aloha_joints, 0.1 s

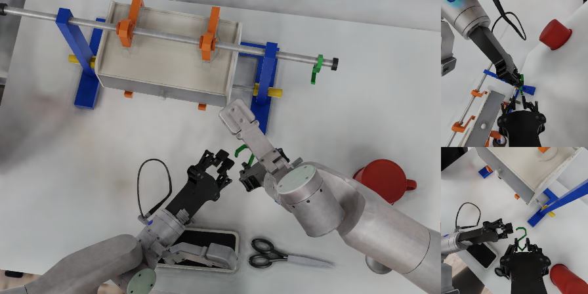R joints 43 31 -60 -120 115 64 -74, 365 -17 124, 39 29 -87, 70 -71 7, 24. L joints 2 46 58 -112 28 14 29, 367 39 95, 84 -53 -4, -31 -43 -85, 20. Camera 129 14 1100, 25 3 -97, 13 -99 0
[0.029, 0.803, 1.014, -1.960, 0.483, 0.243, 0.498, 0.28, 0.748, 0.546, -1.048, -2.099, 2.008, 1.124, -1.297, 0.34]

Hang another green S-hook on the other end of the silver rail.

[0.019, 0.795, 1.020, -1.945, 0.499, 0.245, 0.494, 0.28, 0.789, 0.531, -1.066, -2.083, 2.031, 1.116, -1.318, 0.00]
